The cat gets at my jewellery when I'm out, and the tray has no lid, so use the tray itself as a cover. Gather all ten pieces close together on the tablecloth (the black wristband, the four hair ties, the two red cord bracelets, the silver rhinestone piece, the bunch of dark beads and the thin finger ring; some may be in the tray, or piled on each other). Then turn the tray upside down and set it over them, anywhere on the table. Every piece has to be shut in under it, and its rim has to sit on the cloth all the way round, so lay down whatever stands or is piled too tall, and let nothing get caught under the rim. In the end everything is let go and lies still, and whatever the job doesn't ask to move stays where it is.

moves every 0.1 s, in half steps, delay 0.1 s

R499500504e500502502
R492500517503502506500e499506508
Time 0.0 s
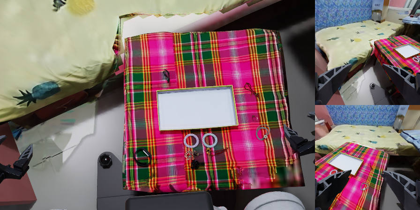C575 R601731300465559572590499544079e581708190 L400731285527557577595497468079e434705176

R480500535508504513500e498512516
R471500552511504519500e497518525
R460500566513504524500e496524533
R452498579514506530500e495528541
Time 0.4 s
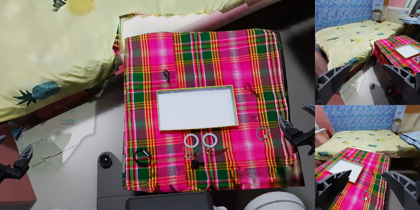C575 R597731308462551577591506542079e581710193 L400731285527557577595497468079e434705176

R443498590513508535500e494532549
R431498600511506537500e493532557
R417500606507504539500e493532566
R406500609504504542500e489532572
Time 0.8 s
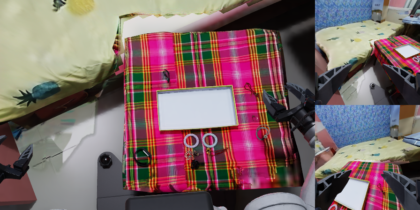C575 R585731327456534583589525537079e580716204 L400731285527557577595497468079e434705176

R392502611500502542500e488530578
R375506607493498541500e487526584
R358510602487494538500e487520588
R345512591480490533500e486514593
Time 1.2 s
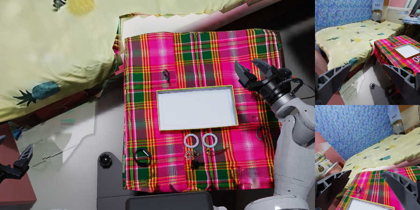C575 R563732349450522584578552533079e577722219 L400731285527557577595497468079e434705176

R333516579475486525500e487508597
R325518564474482518500e487502599
R320524544471478508500e487494599
R326532523469476498500e485488597
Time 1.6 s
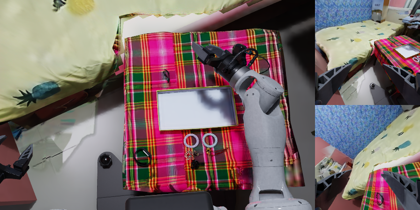C575 R529738364439529573565571527079e575723238 L400731285527557577595497468079e434705176

R337538503468474490500e486480595
R357548489469474480500e486474593
R382554477472474471500e487468588
R409558470473474465500e487464584
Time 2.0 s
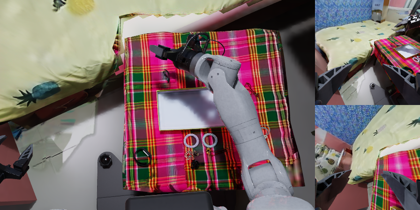C575 R498748363432551552568570520079e572719257 L400731285527557577595497468079e434705176

R441562467478476458500e488460578
R472558471482480456500e489458572
R501556476484482454500e493456566
R526550486488486453500e494454559
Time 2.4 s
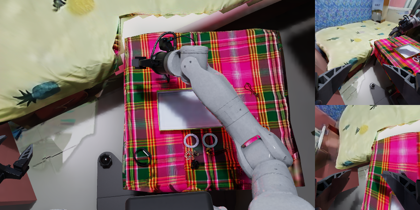C575 R487762355445577531583551521079e569711272 L400731285527557577595497468079e434705176

R544542494492488453500e495454551
R557534501494490454500e494458545
R562522508496492458500e495460539
R562514510499494462500e496464533
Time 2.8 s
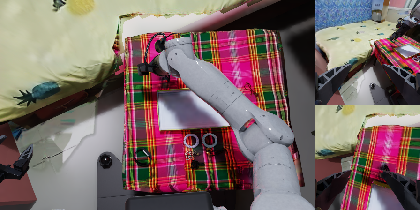C575 R497771353471593521594523525079e568703282 L400731285527557577595497468079e434705176

R558506512500496468500e497468527
R552502513499498476500e499474520
R542500513500500482500e500480514
R525500507500500488500e499488508
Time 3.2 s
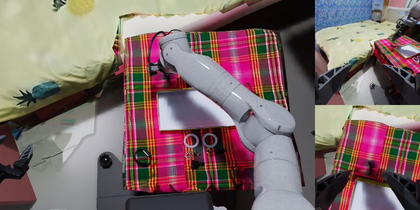C575 R508773355491598520596503527079e567697287 L400731285527557577595497468079e434705176

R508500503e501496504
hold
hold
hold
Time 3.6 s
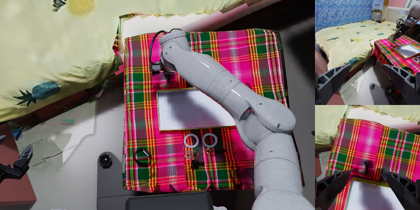C575 R510773356495598520596500527079e567696288 L400731285527557577595497468079e434705176

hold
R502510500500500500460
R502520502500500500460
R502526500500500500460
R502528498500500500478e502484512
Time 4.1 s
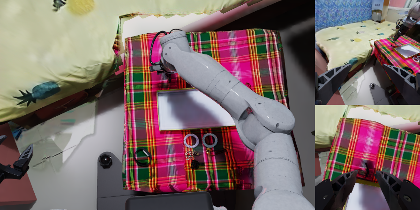C575 R510775356494598520596500528039e566696288 L400731285527557577595497468079e434705176

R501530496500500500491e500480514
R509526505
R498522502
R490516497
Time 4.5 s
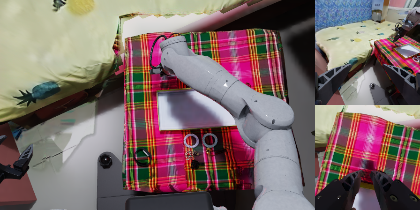C575 R510780356494598520596500528024e566694290 L400731285527557577595497468079e434705176

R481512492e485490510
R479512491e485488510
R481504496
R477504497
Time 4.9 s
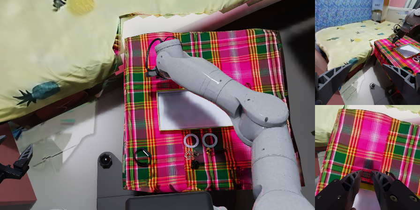C575 R506783354494598520596500528024e563693291 L400731285527557577595497468079e434705176

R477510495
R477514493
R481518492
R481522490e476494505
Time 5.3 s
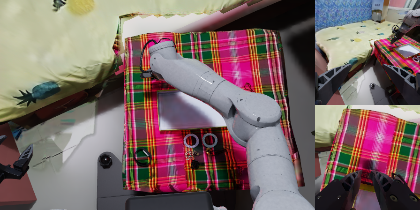C575 R501784354494598520596500528024e559693291 L400731285527557577595497468079e434705176

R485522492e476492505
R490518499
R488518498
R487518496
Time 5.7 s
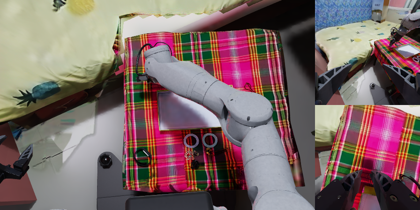C575 R498788353494598520596500528024e554693291 L400731285527557577595497468079e434705176

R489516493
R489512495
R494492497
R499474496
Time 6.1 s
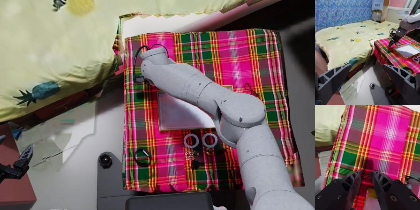C575 R496790352494598520596500528024e552693291 L400731285527557577595497468079e434705176

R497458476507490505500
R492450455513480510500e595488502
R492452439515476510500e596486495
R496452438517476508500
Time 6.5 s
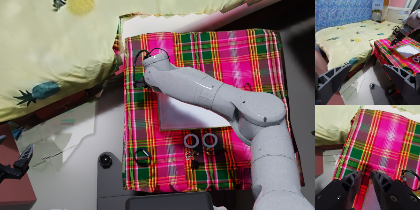C575 R495782346489596526593501536024e564692291 L400731285527557577595497468079e434705176

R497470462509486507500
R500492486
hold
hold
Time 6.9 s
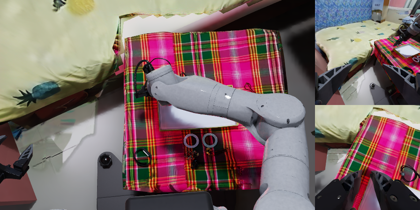C575 R494777340483594530590502544024e573691290 L400731285527557577595497468079e434705176

hold
R511500505
R521498509498502498500
R530496512
R526494515498504498500
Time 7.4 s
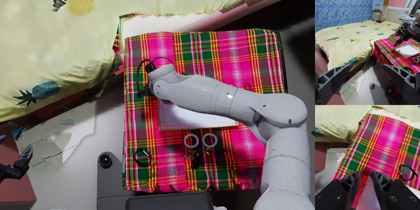C575 R497777340484594529590502543024e574690290 L400731285527557577595497468079e434705176

R526494515
R526494517498504498500
R531494518498504498500
R529494518498504498500
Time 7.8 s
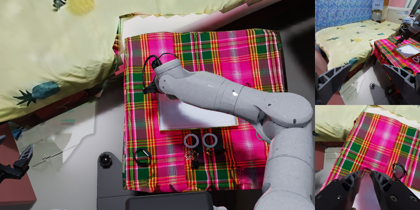C575 R502777342486595527591502542024e577689290 L400731285527557577595497468079e434705176

R528494516498506498500
R526494515
R528494516498504498500
R528494516
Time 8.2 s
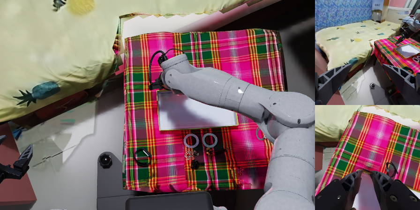C575 R508776345488596526592501539024e579687290 L400731285527557577595497468079e434705176

R526492517498504498500
R528494516496504499500
R529494518498504498500e505480507
R529494518498504498500e507478509
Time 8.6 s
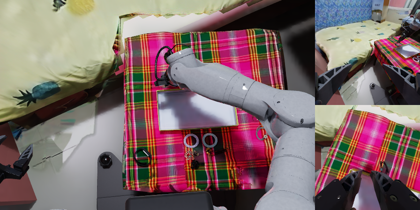C575 R513775347489597523593501538024e580686290 L400731285527557577595497468079e434705176

R530494516497504496500
R530496516
R530498514498504498500
R530496514
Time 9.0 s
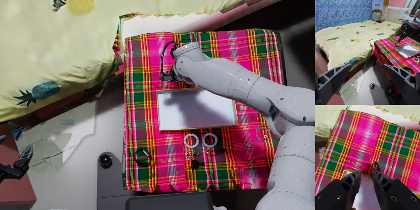C575 R519775350491597522593501536024e581683291 L400731285527557577595497468079e434705176

R528496514498504498500
R524496513e501478508
R520504512498504498500e497480510
R524512515
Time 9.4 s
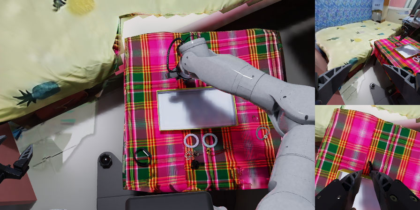C575 R523775352492598520594501534024e582681291 L400731285527557577595497468079e434705176

R517514510
R510520503
R504528499
R502526498
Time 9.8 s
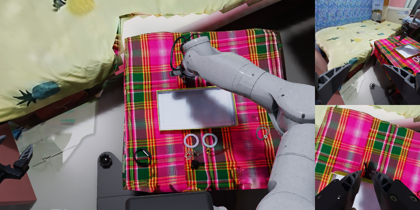C575 R526778354493598520594500533024e582680292 L400731285527557577595497468079e434705176

R506520499e491494505
R510520501e493492507
R521512509
R526508511
